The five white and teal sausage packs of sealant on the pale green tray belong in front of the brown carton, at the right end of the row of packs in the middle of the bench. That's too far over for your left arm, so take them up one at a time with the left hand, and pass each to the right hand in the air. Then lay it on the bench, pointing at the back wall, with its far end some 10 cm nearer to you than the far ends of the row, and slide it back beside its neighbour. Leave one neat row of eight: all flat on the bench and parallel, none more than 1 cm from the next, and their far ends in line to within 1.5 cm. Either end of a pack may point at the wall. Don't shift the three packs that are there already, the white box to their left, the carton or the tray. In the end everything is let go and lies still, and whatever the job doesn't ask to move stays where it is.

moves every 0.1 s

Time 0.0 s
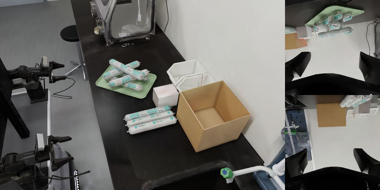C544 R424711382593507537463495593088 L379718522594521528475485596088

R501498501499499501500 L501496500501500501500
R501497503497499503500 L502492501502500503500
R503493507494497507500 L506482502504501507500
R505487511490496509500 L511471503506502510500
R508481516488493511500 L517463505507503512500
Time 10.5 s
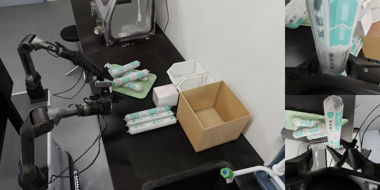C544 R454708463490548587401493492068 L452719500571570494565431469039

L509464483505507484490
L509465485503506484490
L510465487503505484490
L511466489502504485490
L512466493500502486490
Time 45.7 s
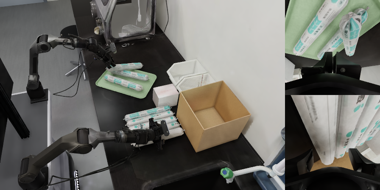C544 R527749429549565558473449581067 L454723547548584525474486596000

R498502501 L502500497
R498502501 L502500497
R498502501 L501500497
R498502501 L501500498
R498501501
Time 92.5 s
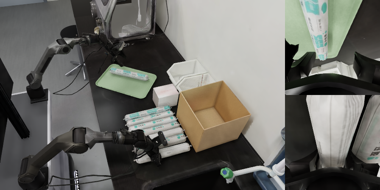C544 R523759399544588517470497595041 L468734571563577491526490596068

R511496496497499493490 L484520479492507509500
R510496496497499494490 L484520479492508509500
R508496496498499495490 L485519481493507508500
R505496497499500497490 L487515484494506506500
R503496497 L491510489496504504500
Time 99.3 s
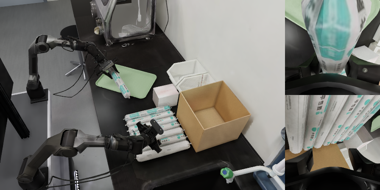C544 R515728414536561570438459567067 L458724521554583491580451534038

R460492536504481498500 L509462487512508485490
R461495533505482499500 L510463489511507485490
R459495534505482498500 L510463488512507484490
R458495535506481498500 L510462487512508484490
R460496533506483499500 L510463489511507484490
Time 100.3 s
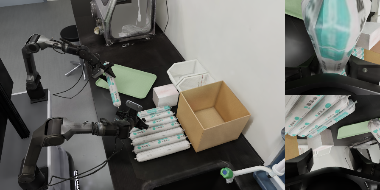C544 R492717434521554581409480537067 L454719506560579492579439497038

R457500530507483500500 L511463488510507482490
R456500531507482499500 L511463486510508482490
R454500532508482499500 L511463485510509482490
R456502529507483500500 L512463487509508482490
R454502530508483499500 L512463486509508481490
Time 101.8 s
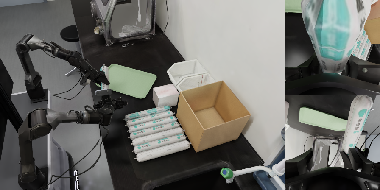C544 R462710455501544590401513495067 L448716489567573487562435456038

R479507511505493508500 L515465496502502484490
R479507511506493508500 L515465496501502484490
R479507510506493508500 L515465496501502484490
R480507510505493509500 L516465496501501484490
R482507509505494509500 L516465496500500485490
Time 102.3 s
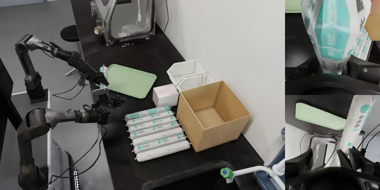C544 R459710457500543590402516492067 L448716487568572487559435452038

R484507508504494510500 L516465497499499485490
R485507507504495510500 L516465499498499485490
R486507506504495510500 L516465500498499485490
R486507506504495510500 L517465500498499485490
R487508506504495511500 L517466500498499485490
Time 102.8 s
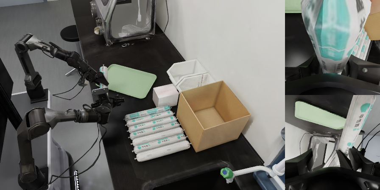C544 R458709458499542591402516492067 L448714487569571486558434452038

R487508505504495510500 L516469500498499487490
R488508504503496508500 L513474500499499489490
R491505502501497505500 L510482500499499492490
R494502501501497503500 L506489501499499495490
R497500500 L503495500
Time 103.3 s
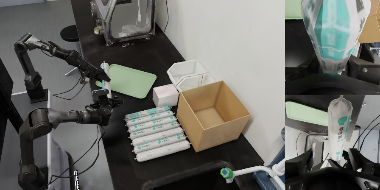C544 R455712459492539592401508488067 L452708487576563486551428453038

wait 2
R502498499
R502499499
R502499500
R501499500
hold
R502500504500502499500
R504501508500503498500
R502503519499503498500
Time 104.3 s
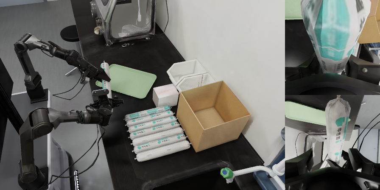C544 R455712460492539592401508488067 L452708487577563486551428453038

R501506528499504498500
R498508534499503499500
R495509537
R495508533
R496507527500501499500
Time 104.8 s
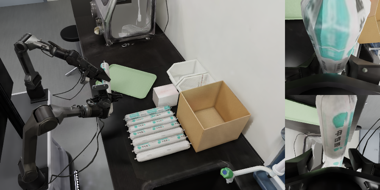C544 R452716473493539592401508489067 L452708487577563486551428453038

R498505519
R499503513
R500500507500501498500
R501498504
R501497502500500498460
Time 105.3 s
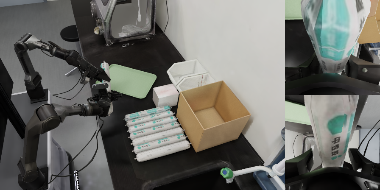C544 R451718477492539592401506489060 L452708487577563486551428453038

R501496502500500498460
R501496502500500497474
R501497501500501498486
R501497501499500498487
R500497501499500498487
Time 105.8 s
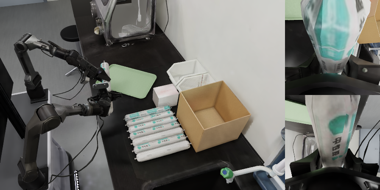C544 R451718477492539592401506489040 L452707487577563487551428453038

R500497501
hold
hold
hold
L499502499500501501538
L499502500500501501538
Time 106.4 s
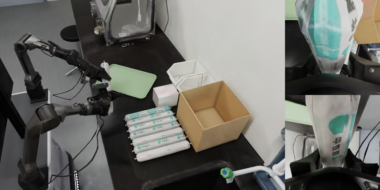C544 R451718477493541591401508489040 L453706487578561486550426454060

R501496500501500499490 L497506500501501502525
R501493500 L495512502503501504505
R501492500 L487512504503501506500
R501492500503500501490 L479510505503501507500
R504494495501502502490 L470503507503500507500
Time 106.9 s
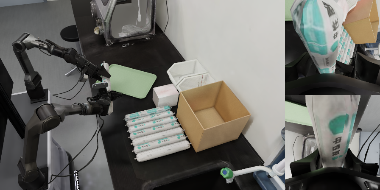C544 R452719477494541591401508489040 L450702487579560486549425455075

R508496489499504502490 L465497508503500507500
R516499478496508504490 L470497508502500506500
R521499469494511505490 L476506508503500507500
R518491474497509505490 L483522507503500510500
R520484473498510504490 L489531507503500511500
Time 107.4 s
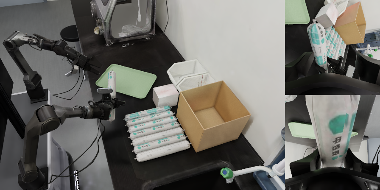C544 R458726468501552585400502500040 L443688488583553485542421456075

R520482472498511504490 L493535508504499511500
R520483470497512504490 L495536509504499512500
R523485467496514504490 L496536509503499512500
R526487465496515503490 L497535510503498511500
R525488466497514503490 L496534509503499511500
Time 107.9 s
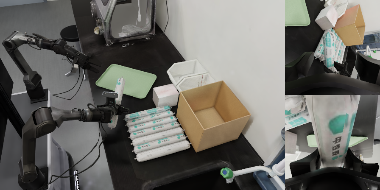C544 R466726455510561579401496516040 L442687490584552487543421457075

R527489465497515502490 L496533509503499511500
R528489464496516502490 L497533510503499511500
R527489465496516501490 L497533509503499511500
R528489463497517500490 L497533509503499511500
R530489462497518499490 L497532508503499511500
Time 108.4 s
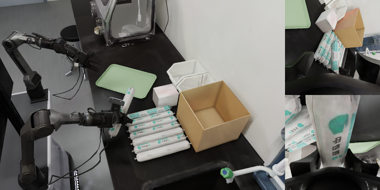C544 R473729441518569570406491534040 L442685493585552488543420458075

R530489462497518499490 L498531508503499510500
R532490461497519498490 L498531508503499510500
R533490459497519497490 L498531509503499510500
R532489460497519496490 L498531509503498510500
R533489458497519496490 L498530509503499510500
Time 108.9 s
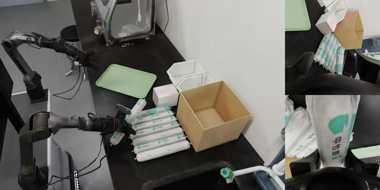C544 R481731426528575560416489553040 L442684495586551490543420459075

R534490457496520495490 L499529509503498510500
R534489457496519494490 L499530510503499510500
R535488456496520493490 L499530509502498510500
R536488454497520492490 L499531510503499510500
R537487454497520491490 L499531509502499510500
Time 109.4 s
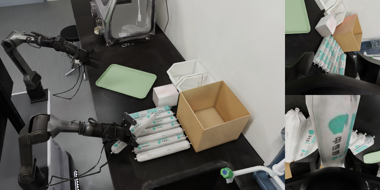C544 R488733411537580548430490571040 L442683497587549492542419459075

R537488452496520491490 L499530509503499510500
R537489451496520490490 L499530508502499510500
R537489451496520490490 L499530508502499510500
R539489450495520489490 L499530509502498510500
R539490449495520489490 L500530508502499510500
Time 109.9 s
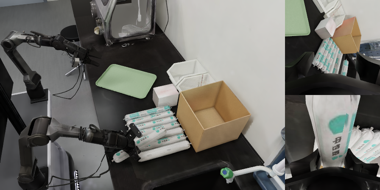C544 R495736395545582535448493585040 L442681499587548493542418460075

R538489450495519488490 L500530508502499510500
R538492452495518488490 L500529510503498510500
R539497454494517489490 L500529510502498510500
R535507465494513491490 L500529511502498510500
R530515476493509493490 L499529512502498510500
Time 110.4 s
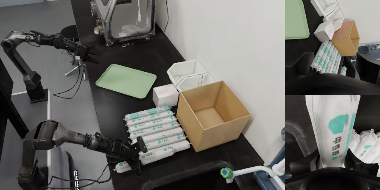C544 R500746382546586522466494594040 L443679502589546495541417462075

R526505484494505491490 L499531509502498511500
R525504490494502491490 L500531508502499511500
R526505494495501490490 L500531509502498510500
R526506495495501490490 L500530511502498510500
R525505494495500489490 L500530511501498510500
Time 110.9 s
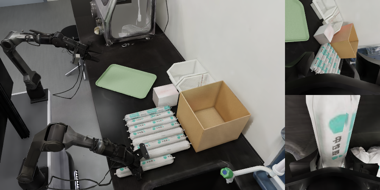C544 R500757381542589519469495595040 L443677505589545498541417463075

R524499493495500489490 L501529512502498510500
R520500493495500491490 L501529511502498510500
R520498495496500492490 L501528511502498510500
R522496496496499492490 L501529511501498510500
R528494498496499493490 L501529512501498510500
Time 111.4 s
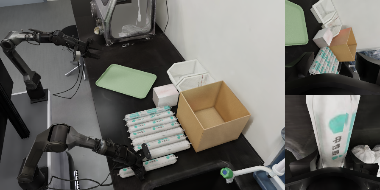C544 R504758382544588518469496595040 L443674508590543500540416464075

R533492501496499493490 L501530511502498510500
R539490503496499494490 L501530511502498510500
R543490504496499494490 L501529511501498510500
R543490504496499493490 L501529511501498510500
R539490503496499493490 L501530510501498510500
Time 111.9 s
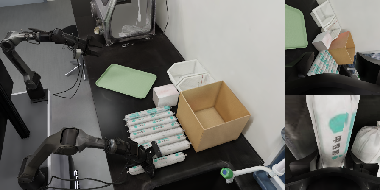C544 R515758385544588518469495595040 L443672512591541503539415465075

R535490502496499493490 L502531508501499510500
R526490498496499493490 L502533506501499511500
R523491497495500493490 L502533506501499511500
R522492498495500493490 L502533506501499511500
R522492498496500493490 L502533507501499511500
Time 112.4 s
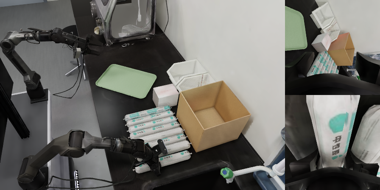C544 R522758387544588518469496595040 L442671513591540504539415466075

R521493497496499493490 L502533507501499511500
R520493497496499493490 L502534506501499511500
R519495497496500493490 L502534506501499511500
R519496497496500493490 L502534506501499511500
R518497496496500493490 L502534506501499511500
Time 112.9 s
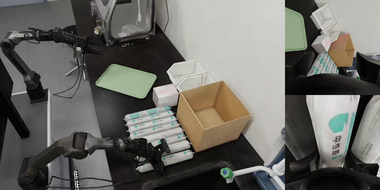C544 R525758388544588518469496595040 L442670514592540505539414466075

R515497496496500493490 L502534505501499511500
R514497495496500493490 L502534505501499511500
R513497495496499493490 L502534505501499511500
R513496495496499493490 L503532504501500510500
R513496494496499493490 L503527502500500508500
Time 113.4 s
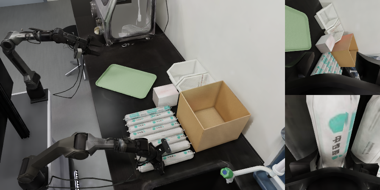C544 R526759389544588518470496595040 L442675515589545506544417466075

R513496495496499493490 L502519501500500505500
R512496495497500493490 L501509500
R511496496497500493490 L500502500
R510496497498500494490
R507497497499500496490
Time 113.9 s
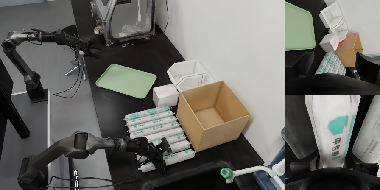C544 R528758389548586516468500595040 L443678515588548506547419465075

R504498497
R501498497
R501498497
R500498497
R500498498
R500498498
R500498498
R500498498
R500498498
R500499498
R500499498
R500499498
R500499498
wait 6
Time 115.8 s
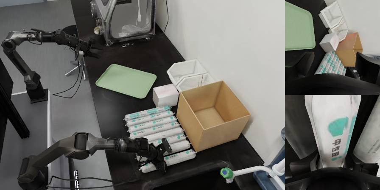C544 R529758388549586515468501595040 L443678515588548506547419466075

hold
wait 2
R500499501500500500514
R499499501500500500513
R499499503502500500508
R498500506
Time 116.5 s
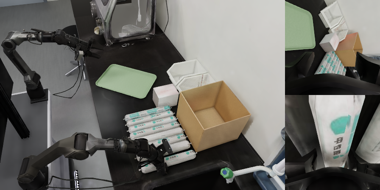C544 R529758387550585515469501595052 L443678515588548506547419466075

R499498508507500501500
R500497510511500502500
R503494511518500502500
R505491513522500503500
R504493513525499504500
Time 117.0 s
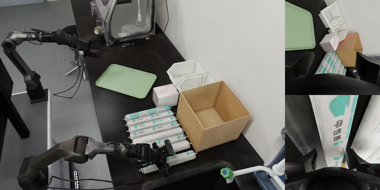C544 R533753387552580529471485594052 L443678515588548506547419466075

R503497513526499505500
R503497514527498504500
R503496515527498504500
R502497516525498504516
R501498517524498504516
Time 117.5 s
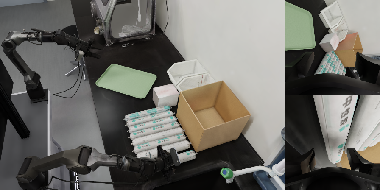C544 R538750386554568550474457587063 L443678515588548506547419466075

R497502521519498504507
R494505524514498504500
R490506533510497503500
R487508539508497503500
R485504544506497503500
